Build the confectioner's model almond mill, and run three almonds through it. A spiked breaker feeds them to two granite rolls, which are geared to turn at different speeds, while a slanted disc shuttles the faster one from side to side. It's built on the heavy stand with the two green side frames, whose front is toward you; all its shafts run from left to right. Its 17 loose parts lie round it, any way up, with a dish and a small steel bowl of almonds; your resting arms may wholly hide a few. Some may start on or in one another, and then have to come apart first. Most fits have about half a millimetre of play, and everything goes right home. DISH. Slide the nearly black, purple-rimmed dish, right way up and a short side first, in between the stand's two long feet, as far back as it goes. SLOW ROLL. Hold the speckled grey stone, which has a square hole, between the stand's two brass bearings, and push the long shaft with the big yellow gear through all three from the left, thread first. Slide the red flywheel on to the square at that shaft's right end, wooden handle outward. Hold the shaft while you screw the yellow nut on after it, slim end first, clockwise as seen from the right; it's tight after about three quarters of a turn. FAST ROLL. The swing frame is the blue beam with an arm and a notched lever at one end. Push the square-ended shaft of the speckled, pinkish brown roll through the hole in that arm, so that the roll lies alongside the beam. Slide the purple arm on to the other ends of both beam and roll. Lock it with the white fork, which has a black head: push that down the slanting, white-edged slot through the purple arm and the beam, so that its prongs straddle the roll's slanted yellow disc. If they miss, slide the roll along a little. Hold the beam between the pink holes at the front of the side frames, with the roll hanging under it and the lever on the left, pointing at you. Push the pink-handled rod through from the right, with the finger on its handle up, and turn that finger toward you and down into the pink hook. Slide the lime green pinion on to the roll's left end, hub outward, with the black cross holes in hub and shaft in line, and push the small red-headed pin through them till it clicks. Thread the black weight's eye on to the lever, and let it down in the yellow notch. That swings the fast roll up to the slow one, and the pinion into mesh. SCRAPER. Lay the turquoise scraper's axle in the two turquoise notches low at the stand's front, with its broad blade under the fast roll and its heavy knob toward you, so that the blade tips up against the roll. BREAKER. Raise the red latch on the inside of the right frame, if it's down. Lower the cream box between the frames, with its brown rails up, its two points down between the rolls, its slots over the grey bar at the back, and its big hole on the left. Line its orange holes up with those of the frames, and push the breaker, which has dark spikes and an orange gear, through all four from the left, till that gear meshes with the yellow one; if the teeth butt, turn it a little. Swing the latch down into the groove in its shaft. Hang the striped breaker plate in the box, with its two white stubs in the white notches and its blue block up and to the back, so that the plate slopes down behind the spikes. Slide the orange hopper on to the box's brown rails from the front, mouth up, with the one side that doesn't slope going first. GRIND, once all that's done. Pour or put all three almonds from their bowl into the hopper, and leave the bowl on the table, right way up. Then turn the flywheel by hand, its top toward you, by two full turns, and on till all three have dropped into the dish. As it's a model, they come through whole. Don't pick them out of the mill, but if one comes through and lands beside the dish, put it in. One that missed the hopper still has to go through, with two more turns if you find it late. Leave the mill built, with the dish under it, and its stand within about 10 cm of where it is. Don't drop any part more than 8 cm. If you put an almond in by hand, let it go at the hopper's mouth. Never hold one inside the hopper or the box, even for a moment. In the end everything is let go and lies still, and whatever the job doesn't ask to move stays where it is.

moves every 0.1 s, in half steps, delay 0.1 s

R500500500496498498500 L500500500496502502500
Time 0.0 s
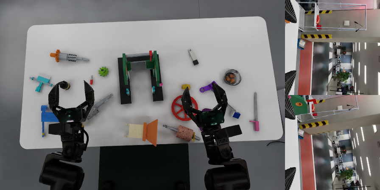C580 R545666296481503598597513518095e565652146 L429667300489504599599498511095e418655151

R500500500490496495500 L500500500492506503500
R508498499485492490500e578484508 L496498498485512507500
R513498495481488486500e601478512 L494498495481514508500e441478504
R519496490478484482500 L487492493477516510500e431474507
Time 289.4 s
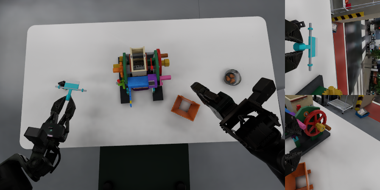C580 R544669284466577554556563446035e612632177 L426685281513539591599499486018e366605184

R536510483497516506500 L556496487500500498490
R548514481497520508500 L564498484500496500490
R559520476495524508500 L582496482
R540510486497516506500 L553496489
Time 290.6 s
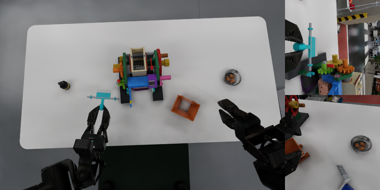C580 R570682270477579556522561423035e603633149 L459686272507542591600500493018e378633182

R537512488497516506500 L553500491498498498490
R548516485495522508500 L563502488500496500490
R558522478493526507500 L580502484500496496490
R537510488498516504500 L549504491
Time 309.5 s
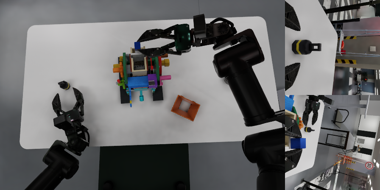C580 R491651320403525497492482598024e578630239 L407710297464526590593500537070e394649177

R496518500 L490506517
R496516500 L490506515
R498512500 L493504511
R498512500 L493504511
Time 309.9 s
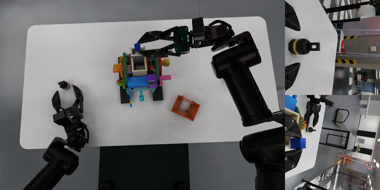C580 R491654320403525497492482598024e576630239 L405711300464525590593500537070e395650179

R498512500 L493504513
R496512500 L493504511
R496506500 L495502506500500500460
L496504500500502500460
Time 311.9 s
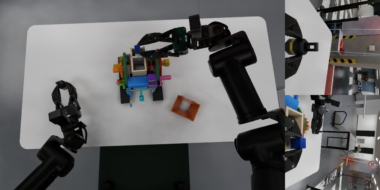C580 R490659320403525494493494600024e572629241 L408699299465527590593501536036e388644178

R500504502492498499490 L563458472496510498490
L540472486
L542476484500506498490e501500490
L551474475500506500490
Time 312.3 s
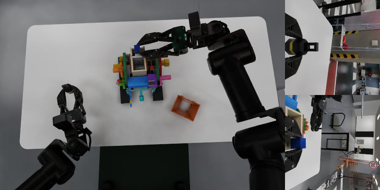C580 R490659321403525493492497600024e571629242 L417695294470530590595502531036e386641176

L565468470498506498490
L544478484
L546478484500506496490
L555476475500506498490
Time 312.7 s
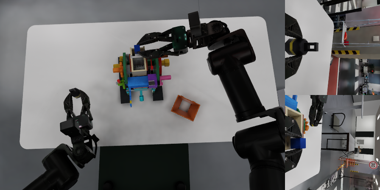C580 R490659321403525493492497600024e571629243 L426692289472532590596502529036e386642174

L569474469498508496490
L546480482
L546478484
L557476475500504498490
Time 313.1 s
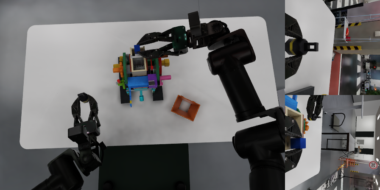C580 R490659321403525493492497600024e571629243 L437689283476534591597502525036e387643173

L573474471498508496490
L544478484
L544478484500504496490e519514486
Re510496499 L554476477500506498490e528520481
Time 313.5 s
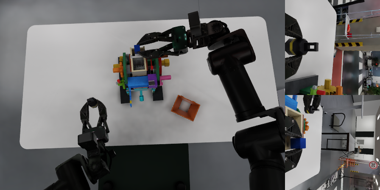C580 R490659321403525493492498600024e571628243 L448686277480536591598502521036e391646171

Re510496499 L567474470498506496490
L542482484
L546480484500504496490
L554474477500504498490
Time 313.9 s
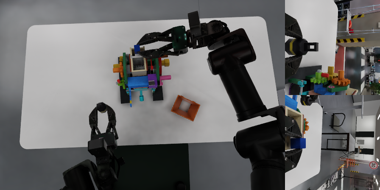C580 R490659321404525493492497600024e571628243 L455685273482538591598502519036e395649169

L571472471499506494490e545526476
L546478486500504496490e535518475
L540482484498504496490
L552478481498506498490
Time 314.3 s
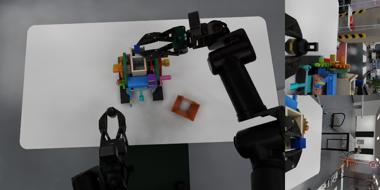C580 R490659321403525493492497600024e572628243 L466682268486540590599502515036e402652166

L569474475496506496490
L544478486e541516476
L541478496500504496490e541514472
Re506500499 L520488498e517508496
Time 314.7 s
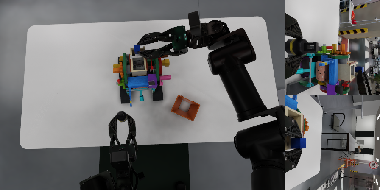C580 R490659321403525493492497600024e572628243 L477680264490543589599501511036e408655164

Re506500499 L510488501e494502518
L518484502502502496490
Re504502496 L518488502e500504520
Re504502496 L510490503e493502525
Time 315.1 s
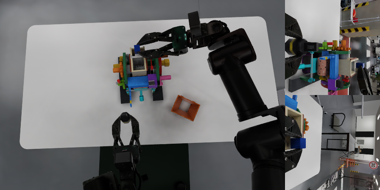C580 R490659321403525493492497600024e572627243 L480679263491544589600500510036e409656166

Re506502497 L501490506e487500531
L514488503502502500490
Re506502497 L514488503e505504513
Re504502496 L510490503e498502516
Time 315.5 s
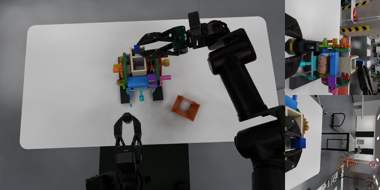C580 R490659321403525493492497600024e572627243 L481679263492544589600500509036e408657170

L514490501500502498490
Re504502496 L512490503e500502520
Re504502496 L506490505e494500523
L510486505
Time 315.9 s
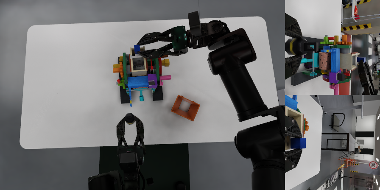C580 R490659321403525493492497600024e572627243 L483679263493545589600500508036e409657173

L509492511
L508494517
L504492520
L504492520e525508470
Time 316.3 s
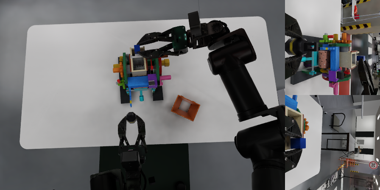C580 R490659321403525493492497600024e572627243 L484679265493544589600500507036e411658173

L504492520e532508463
L499498514
L499494512
L501492508
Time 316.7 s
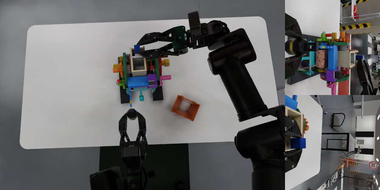C580 R490659321403525493492497600024e572627243 L485679267493545589600500508036e414659170

L501490506e509502487
L501490506e509502487
L500492502
L500490504
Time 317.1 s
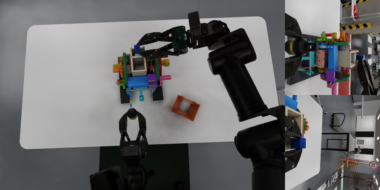C580 R490659321403525493492497600024e572627243 L485679267493545589600500508036e415659169

L500490504
L500494502
hold
hold
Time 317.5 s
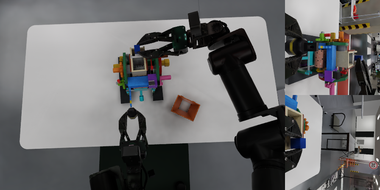C580 R490659321403525493492497600024e572627243 L485678268493544589600499508036e415659169

hold
hold
R500500500500500500520 L499502510
R500500500500500500520 L498506520
R500498500500500500516 L498506522
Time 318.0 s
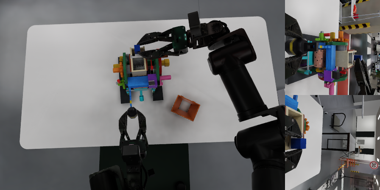C580 R490659321404526493492498600036e572627243 L485679269493544589600499508036e415659169

R500496500500502500507 L496504520e515504491
R500496500 L499504512e513502487
L498506502
L498504498
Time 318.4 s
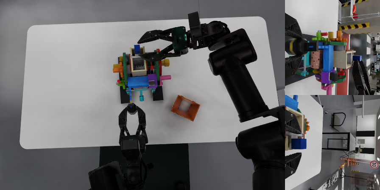C580 R490659320404526493492498600042e573628243 L484679272493544590600499508036e417660169

hold
hold
hold
R510498501
R520496502
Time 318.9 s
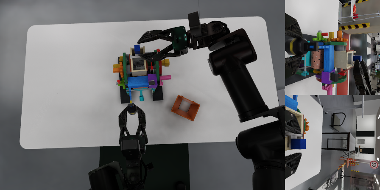C580 R491659320404526493492498600042e574628242 L484679272493544590600499508036e417660169

R538492504
R550486505
R564486502 Le510500485
R571488497 Le512500483
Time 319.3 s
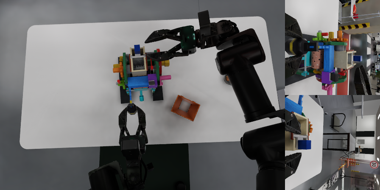C580 R500657320404526493492498600042e578627241 L484679272493544590600500508036e417660168

R551494497
R544510482499508492495
R548520467497512486495
R559528456498512484500
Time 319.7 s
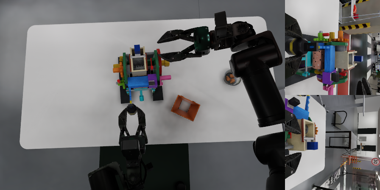C580 R513659317405532499499499600039e590626233 L484679271493544589600499508036e418660167

R551530455497512486500
R549532453495512487500
R547532452495512487500
R547534452497512486500 Le507500489
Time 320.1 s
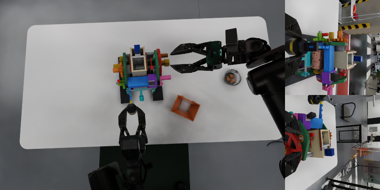C580 R523665308409541508509501600038e604625221 L484679272493544590600499508036e419660166

R547534450497510486500 Le509500489
R545534450495510487500
R545536450495512487500
R545538450497512488500
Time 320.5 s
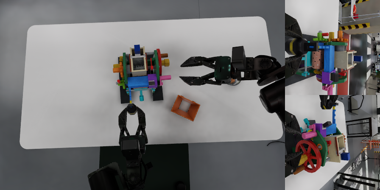C580 R533672299414549515519502598038e614620210 L484679271493544589600499508036e419660165

R545536450497510488500
R543536450495510487500
R543538450495512485500
R543538450495512485500
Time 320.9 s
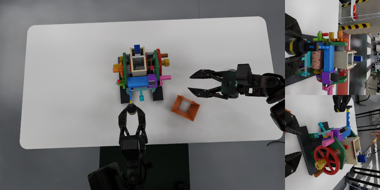C580 R542680290421558522528502596038e621612200 L484679271493544589600499508036e419660165

R541540450495512485500e522460458
R539542450495512485500e520458464
R537542451495512485500
R523526468497508492500
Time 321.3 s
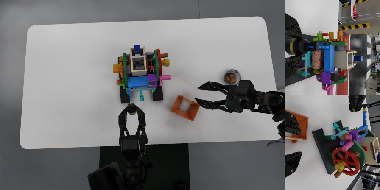C580 R550687283429565527536501593038e624605195 L484679271493544589600499508036e420660165

R513528473497506494500
R512532477497508492500
R511534473495508491500
R508528479497506494500
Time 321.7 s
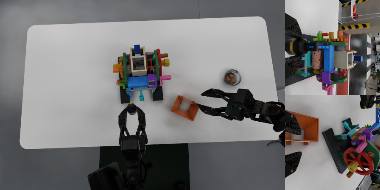C580 R553692279434569530542500591038e625601193 L484679271493544589600499508036e420660165

R506518484
R499514494
R494514501
R490514503
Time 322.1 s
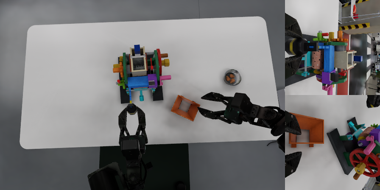C580 R552696277436571530543501590038e625602192 L484679271493544589600499508036e420660165

R492512503
R491510505
R491512505
R493508505
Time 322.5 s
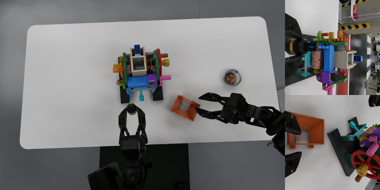C580 R551698277436571530543501590038e625604193 L484679271493544589600499508036e420660165

R498502504
hold
hold
hold
R489510507500500498488 L499502508
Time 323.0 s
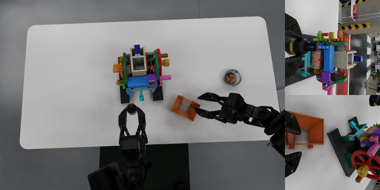C580 R551699277436570530543501590038e624606193 L484679271493544589600499508036e420660165

R481522510500500498488 L498504516
R481514508500500500491 L499504514500502502490
R487512509 L499502510
R487512509 L499502508
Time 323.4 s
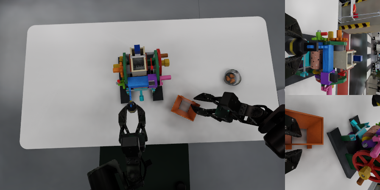C580 R548702279437571530543500590027e623611194 L484679274494544589600500507036e420660166

R485514505 L499502508
R489512505 L499504506
R489510505 L499504506
R489510505 L500502504
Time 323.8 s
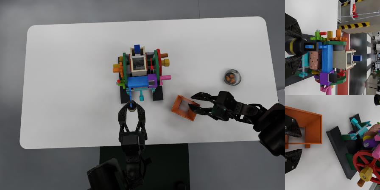C580 R545705280437571530543500590027e621614195 L484680275494544590600500507036e420660167

R489510505
R492508503
R496504502500500502473
R498500500500500500473
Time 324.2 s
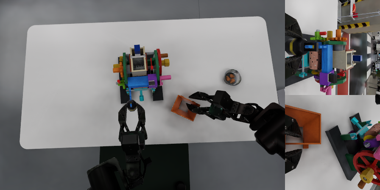C580 R544706281436571530543501590018e620616195 L484680275494544590600500507036e420660167

R498500500500500500482
hold
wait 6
R500480500 L500502502506500501504
R500458500 L500504504510500501500
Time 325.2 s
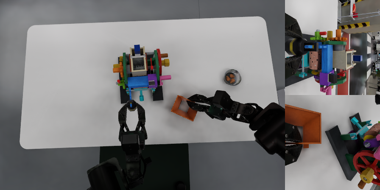C580 R544705280436571529543502590004e621614195 L484679276493542590600499508036e419660167

R506436505 L500508500514502501500
R507426507 L500508502518502502500
R505442507 L500512498512502503500
R503442506502498500498 L500514496508500503500
